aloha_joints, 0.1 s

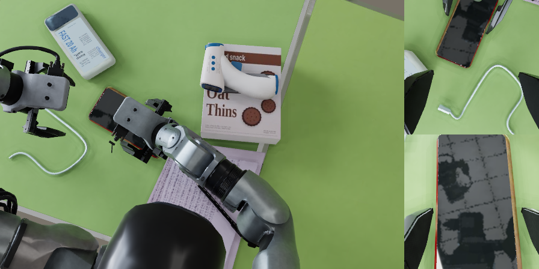R joints -73 4 64 29 39 44 12, 239 174 19, 14 64 -76, 98 -20 1, 81. L joints -30 115 -46 6 -55 -16 -69, 203 275 138, 10 -51 -85, -98 -21 1, 81. Camera 118 -6 966, 15 6 -99, 36 -93 0
[-0.526, 2.004, -0.809, 0.100, -0.960, -0.282, -1.207, 0.99, -1.280, 0.066, 1.109, 0.499, 0.682, 0.774, 0.207, 0.99]

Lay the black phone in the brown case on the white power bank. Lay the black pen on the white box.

[-0.528, 1.990, -0.801, 0.094, -0.941, -0.275, -1.204, 1.00, -1.203, -0.130, 1.075, 0.088, 0.761, 0.915, 0.124, 0.98]
